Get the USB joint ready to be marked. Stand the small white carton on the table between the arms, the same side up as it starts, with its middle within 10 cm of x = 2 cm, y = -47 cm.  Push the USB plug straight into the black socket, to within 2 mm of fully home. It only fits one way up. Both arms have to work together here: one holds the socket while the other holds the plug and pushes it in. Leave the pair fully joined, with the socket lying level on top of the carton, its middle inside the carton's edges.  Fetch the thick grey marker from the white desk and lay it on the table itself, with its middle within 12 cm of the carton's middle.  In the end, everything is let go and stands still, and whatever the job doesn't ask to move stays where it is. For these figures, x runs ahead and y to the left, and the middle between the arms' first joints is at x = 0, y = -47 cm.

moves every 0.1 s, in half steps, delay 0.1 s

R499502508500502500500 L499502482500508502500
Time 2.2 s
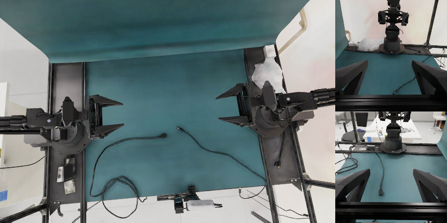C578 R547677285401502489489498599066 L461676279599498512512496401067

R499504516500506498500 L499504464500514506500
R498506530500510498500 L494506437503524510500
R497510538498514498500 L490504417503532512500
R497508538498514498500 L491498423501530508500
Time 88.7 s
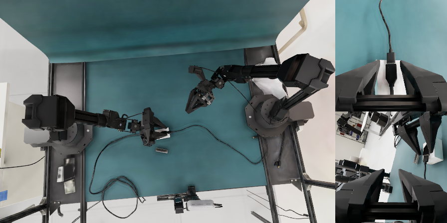C578 R521708291429519432481587545021 L498740272585552495510474404026

L487514489498500504491
L487514489
L487516491502502506481
L487516489502504506483
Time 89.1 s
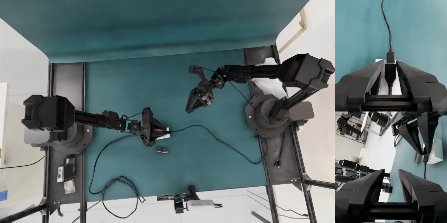C578 R521708291429519432481587545021 L498740272585552496512473405006

L487514489502504504495
L489514489502504504500
L489514489
L487516489502504506500
L489514489502504504500
L489516489502504504500
L489514489502504504500
L489514489502504504500
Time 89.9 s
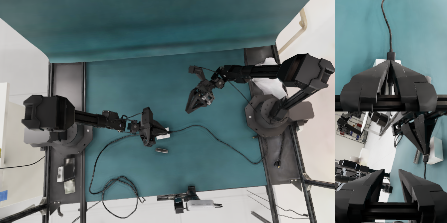C578 R521708291429519432481587545021 L498740272585552496512473405000

L489514489502504504500
L489514489502504504500
L489514489502504504500
L487516489502504506500
L489514491502504504500
L492510493
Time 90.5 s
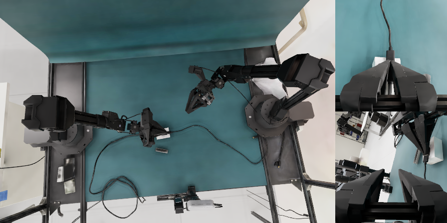C578 R521708291429519432481587545021 L498741271585553495511473404000

L494510496
L496510496
L494510496
L494510498
L494510496
L494510498
L494510498
L494510496
L494510498
L496510498
L496510498
L496510498
L494510498
L494510498
L496508498
L496508498
L496508498500500504526
L496508498500500504526
L496508498500500502518
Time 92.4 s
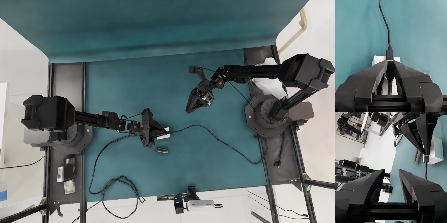C578 R521708291429519432481587545021 L497741271585553495511473404023

L496506496
L496506496
L496506496
L496506496
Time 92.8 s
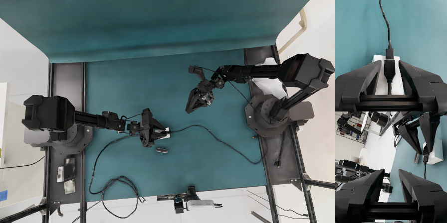C578 R521708291429519432481587545021 L497741271585553495511473404025

L496512498
L496514498
L496518496
L496520496
L494518496
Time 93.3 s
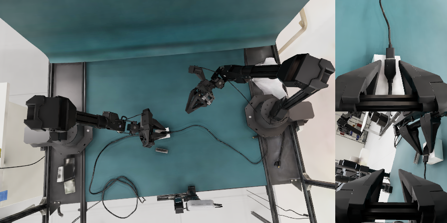C578 R521708291429519432481587545021 L498742271585552495511473404025

L500500500500500500500
L500500500
hold
hold
L500502500500500500475
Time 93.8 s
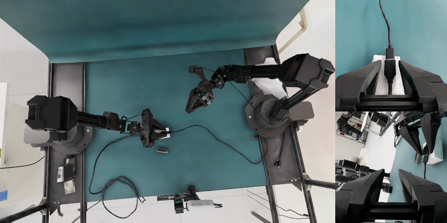C578 R521708291429519432481587545021 L498742271586551495510473404025

L500502500500500500475
L500502500500500500485
L500502498500500500485
L500502498500500500485
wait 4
R500500500 L500498500506500502490
R500496502 L500492502510500505490
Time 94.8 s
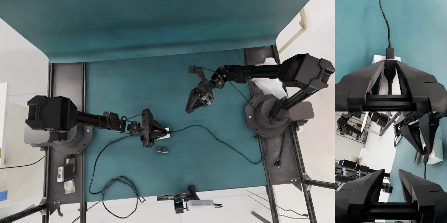C578 R521708291429519432481587545021 L498742271585552496511474404016

R500492504 L502480504520498507490
R499488508 L503470508529494508490
R499482510 L506462506534492506490
R497476514 L508458507534490502490
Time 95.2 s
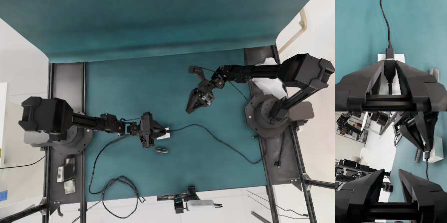C578 R521708291429520432482588544021 L497740272582557506512494401016

R495474514 L506460506534490502490
R495474516 L506462506534490502490
R497474516 L506460506532488500490
R497472516 L506458506532488498490
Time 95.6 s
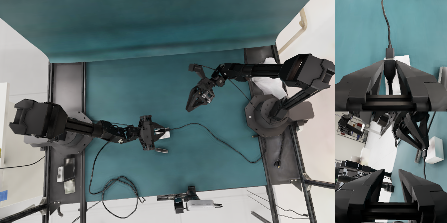C578 R521706292429520432482588544021 L496736273579557523514521403016

R495472516 L506458506534488498490
R495472514 L506458504536490499490
R497474514 L506460506536490499490
R497474514 L506462506536490501490
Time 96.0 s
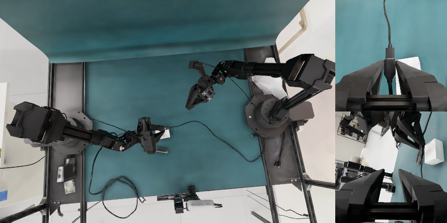C578 R521703294429520432482588544021 L496731274576551540517545412016

R497474516 L505472510536490503490
R497472516 L505480512536490505490
R497472516 L505486514538490505490
R497472516 L505488516538490505490
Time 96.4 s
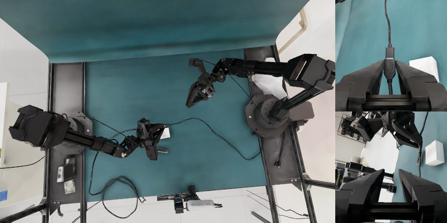C578 R520701295429520432482588544021 L495728277571543556518566427016

R497474516 L505488516536490505490
R497472516 L505488516536492507490
R497472516 L505488518536490507490
R497472516 L507486519536490505490
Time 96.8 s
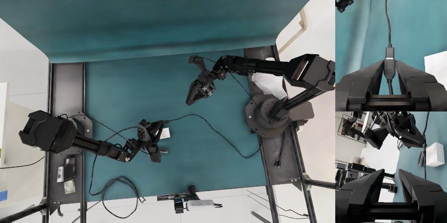C578 R520699297429520432482588544021 L494727281565532569515583446016

R497474516 L506488523524488502490
R495474514 L506490527514486497490
R495476512 L507490521504488496490
R497480510 L506490525496488494490
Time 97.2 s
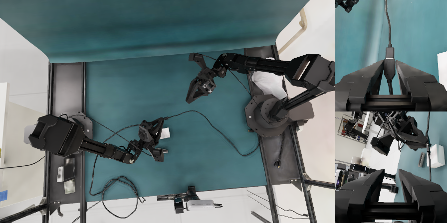C578 R520697298429520432482588544021 L494727284560525576516590458016

R497480510 L504494526491488491490
R497482510 L504494528491486491490
R497480510 L506492527491488491490
R497480510 L507492521491490491490
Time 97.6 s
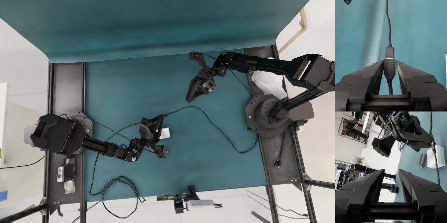C578 R520696299429520432482588544021 L494727287555527579520588457016

R497482510 L507492521489490491490
R497482510 L506490523489488489490
R497482508 L507490519491492491490
R497484508 L509488513493494491490
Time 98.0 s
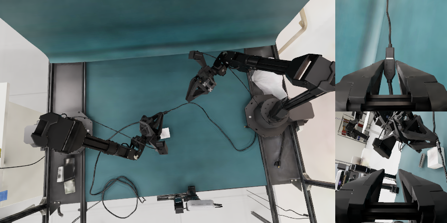C578 R520695299429520432482588544021 L494727290551529581523586455016

R497484508 L510486507495498492490
R497484508 L510486507497498492490
R498484506 L510486505497498492490
R498486506 L508484505497498492490
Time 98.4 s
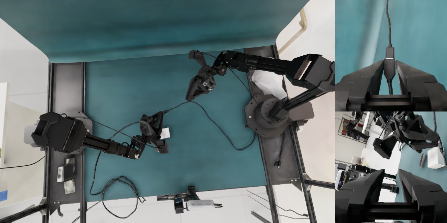C578 R520694300429519432482588544021 L494728290551530581523586454016

R498490506 L508486505497498492490
R500494504 L508486505497498492490
R500494504 L508486507497498492490
R500496502 L508486507497498492490
R498496502 L508486505497498492490
R498496502 L508486505497498492490
R498496502 L510486507497498492490
R498496502 L508486507497498492490
R498496502 L508486505497498492490
L508486507497498492490
L508486505497498492490
L508486505497498492490
L508486505497498492490
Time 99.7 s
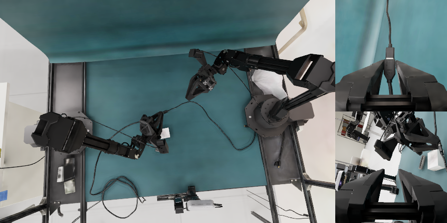C578 R520693300429519432481587545021 L494728290551530581523586454016

L508486507497498492490
L510486507497498492490
L508486505498498494490
L508486503498500494490
L506488502498500494490
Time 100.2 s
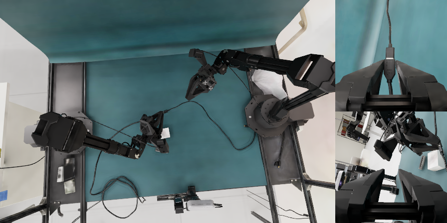C578 R520693300429519432481587545021 L494727290551530581524585454016

L506488502498500494490
L506488502
L494488504
L484488503500500496490
L458490501504500498490
L438492496506500500490
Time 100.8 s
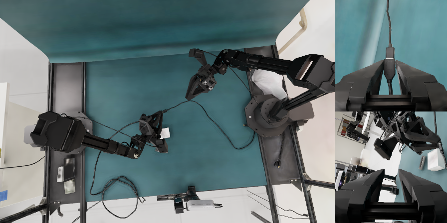C578 R520693300429519432481587545021 L491727291550529582525586455016

L430492493508502501490
L436492491506502500490
L446496494506502500490
L466496498
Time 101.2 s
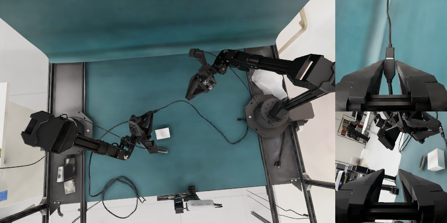C578 R520693300429519432481587545021 L480726290550526583523588459016

L472496498508500503490
L472496498510500505490
L472494498512500505490
L478496498510500505490
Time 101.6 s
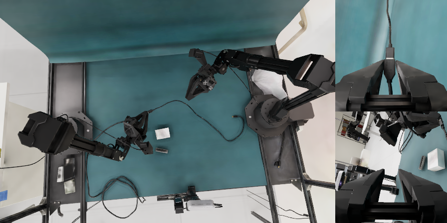C578 R520693300429519432481587545021 L476726290549522584521591464016

L480494501517500509490
L482494501527500514490
L482496503533500516490
L482498501533500518490
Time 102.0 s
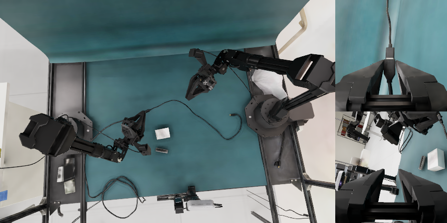C578 R520693300429519433481587545021 L473724290547514587515596476016

L486500501525500514490
L490500501519500509490
L494502502512500507490
L496502500506502504490
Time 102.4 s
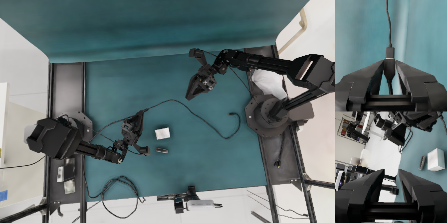C578 R520693300429519433481587545021 L472723291545506589509599488016

L496504498
L496504500
L496504498
L496504500
L496504498
L496504498
L496504500
L496504500
L496504500
L496504500
L496504500
L496504500
L498504500
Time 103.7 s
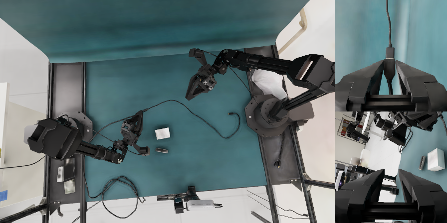C578 R520693300429519433481587545021 L472723291546506589508599489016

L498504500
L498504500
L496504500
L496504500
L496504500
L498504500
L498504500
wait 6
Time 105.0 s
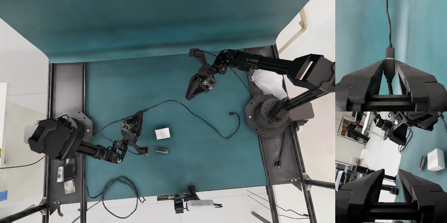C578 R520693300429519433481587545021 L471723291546506588508599489016

hold
R504504496506502500500
R506508496512504503500
R513518491524508506500
R519530483532510506500
R520534479537512509500
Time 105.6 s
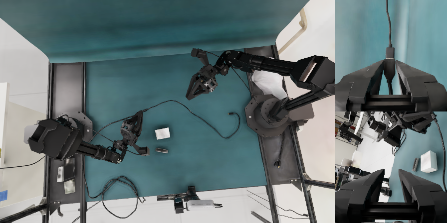C578 R521695301424525440481580557021 L471724291546506588508599489016

R520536473539512509500
R522538471540512507500
R522538473540512507500
R522540475540512507500
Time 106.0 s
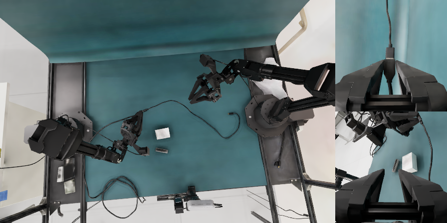C578 R524700298418533454482561577021 L471724291546506588508599489016

R522540477538514507500
R524542478538514507500
R524542478538514507500
R524544478538514505500
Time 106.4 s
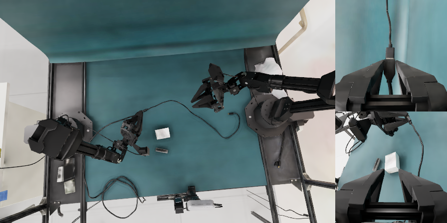C578 R527705296411537472486537592021 L471723291546506588508599489016

R524544478536514505500
R526544478536514505500
R526544478530514502500
R519536483516512499500
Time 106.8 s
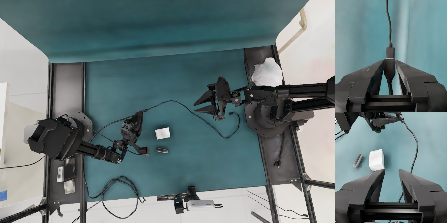C578 R530710292407536488492510599021 L471723291546506588508599489016

R523540484510516497500
R525540486512518497500
R525540482508512495500
R531546480495518488500
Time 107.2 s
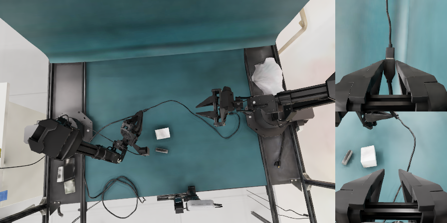C578 R533713289406535498499502600021 L471723291546506588508599489016

R539552483487526483500
R546558473479530480500
R550560473475532478500
R552560480475534478505
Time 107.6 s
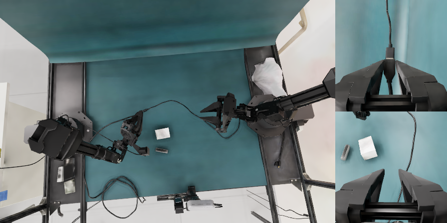C578 R538720286410543510518513598021 L471723291546506588508599489016

R551560482477534478505
R551558482479534478500
R551556482481532479500
R548552479481530479500
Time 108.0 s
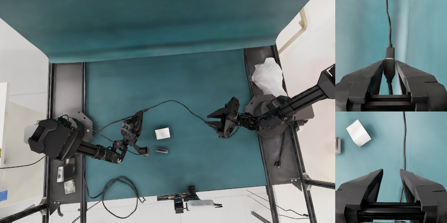C578 R546729283420556521541526587025 L471723291546506588508599489016

R539544481483528483500
R529534484489520487500
R523526486493514489500
R521524487493512491500
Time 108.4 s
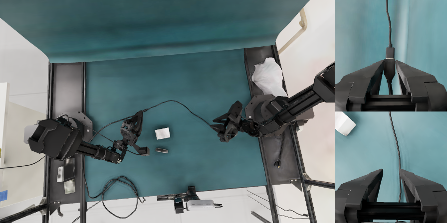C578 R552734281429565527557530577025 L471723291546506588508599489016

R519522487495510492500
R515520489496508494500
R513518491498506494500
R511514493
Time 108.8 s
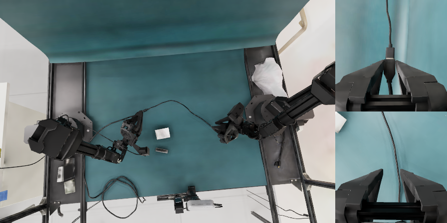C578 R554737280434569529564532570025 L471723291546506588508599489016

R511514493498502496500
R511514491498502494500
R511514491498502494500
R509512493
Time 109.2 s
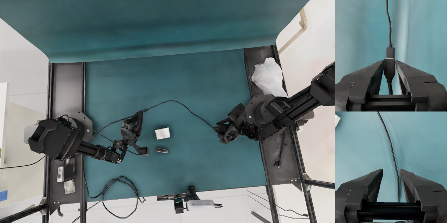C578 R556738279437572530568533565025 L471723291546506588508599489016

R504508494
R502506496504496498500
R502506496504494498500
R500506496504494500500
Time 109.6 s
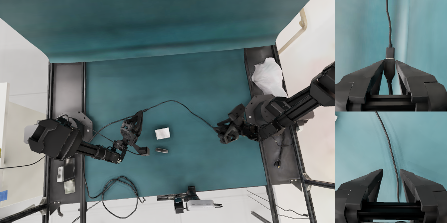C578 R556739279437572530569533564025 L471724291546506588508599489016

R500506496504494500500
R502506496504494498500
R502506496506494498500
R502506496504494498500
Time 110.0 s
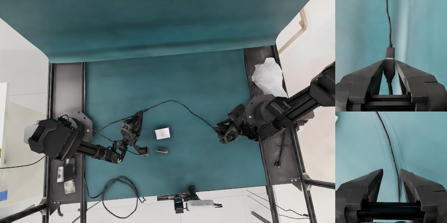C578 R556739279437572530569533564025 L471724291546506588508599489016

R502506496504494498500
R502506498504494498500
R502504496504494498500
R502504496504494498500
R500504496504494498500
R500504496504494498500
R500504498504494498500
R500504498506494500500
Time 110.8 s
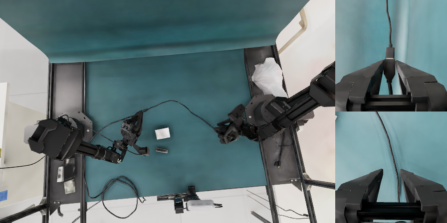C578 R556739279438572530569533564025 L471724291546506588508599489016

R500504496504494500500
R500504496504494500500
R502504498506494498500
R502506498506494498500
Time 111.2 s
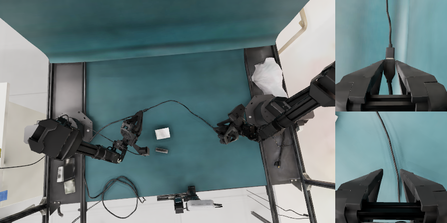C578 R556739279438572530569533564025 L471724291546506588508599489016

R502506498504494498500
R502504496504494498500
R502506498504494498500
R500504498506494498500
R496508500506492498500
R494512502504492498500
R496512504504494498500
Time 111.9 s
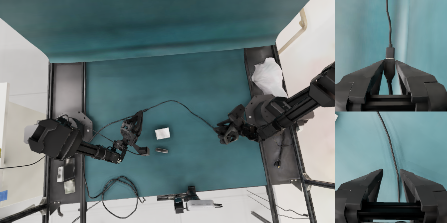C578 R556739278437572529568533566025 L471724291546506588508599489016

R493514508504496498500
R493516508506496498500
R493520510506494498500
R493518508504494498500
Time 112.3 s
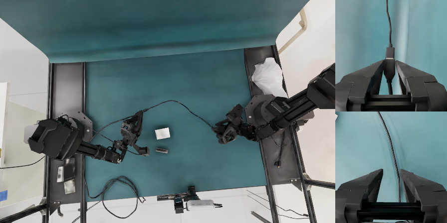C578 R554741279437572529568533566025 L471724291546506588508599489016

R493518508504494498500
R495518510504496498500
R497520512506494496500
R497518512506494496500
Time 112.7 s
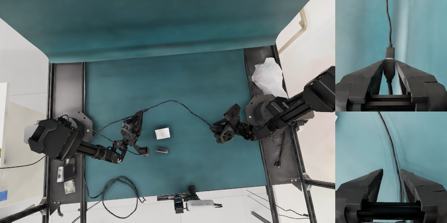C578 R552743280436572528567534566025 L471724291546506588508599489016

R497518512504494496500
R497520510504496496500
R497520512504496496500
R497518510506494498500
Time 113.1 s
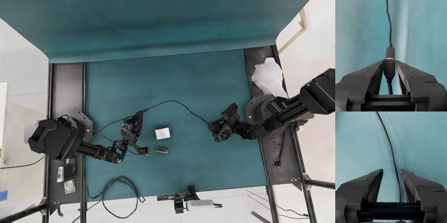C578 R551745281436572528567534567025 L471724291546506588508599489016

R499520508504494498500
R500522506504494496500
R502522506506496496500
R502522504504496496500
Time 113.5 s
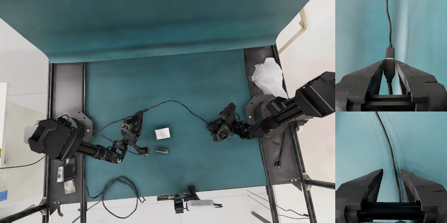C578 R549747282436572528566534567025 L471724291546506588508599489016

R502522502504496496500
R502520500504496496500
R502518500504496498500
R502518500
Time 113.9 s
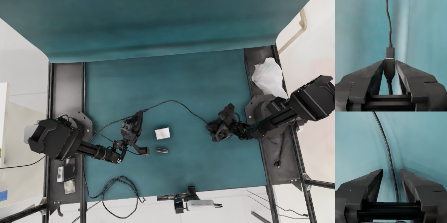C578 R549749282436571528566533567025 L471724291546506588508599489016

R500500500500500500500
R500500500500500500500
hold
hold
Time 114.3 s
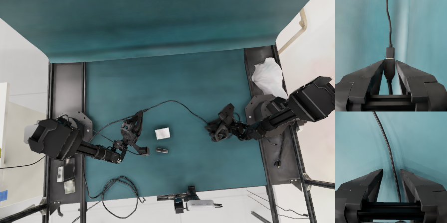C578 R548749281435571528567535566025 L471724291546506588508599489016

R502504502502498500474
R502504502502498500474
R502504502504498498488
R504504502
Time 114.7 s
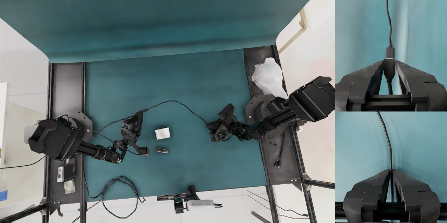C578 R548748281435571528567536566001 L471724291546506588508599489016

R504506502
R504506502
R504504502
R504504502
R504504502
R504504502
R504504502
R504504500
R504504502
R504504500
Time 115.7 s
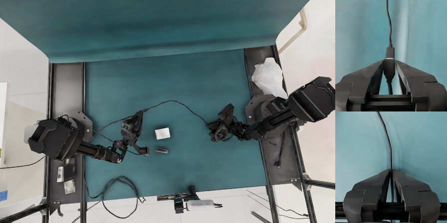C578 R548749282435571528567535566001 L471724291546506588508599489016

R504504500
R504502500
R504502502
R504502500
R504502500
R504502500
R504502500
R504502500
R504502500
R504502502
R504502502
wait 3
R504502500
R504504500
hold
R502500500502500496499
